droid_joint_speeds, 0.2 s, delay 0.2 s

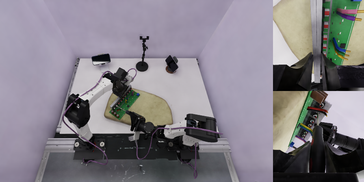R joints 78 86 18 50 21 -111, 168 28 124, 54 79 -29, -23 47 85, 27. L joints -32 102 82 -53 2 4, 309 112 113, 25 -18 -95, -58 -81 0, 16. Camera -157 3 970, 51 0 -86, 0 -100 0

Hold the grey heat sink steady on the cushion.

[0.03, -0.14, -0.04, -0.06, 0.04, 0.03, 1.00, 0.00, 0.00, 0.00, 0.00, 0.00, 0.00, 1.00]
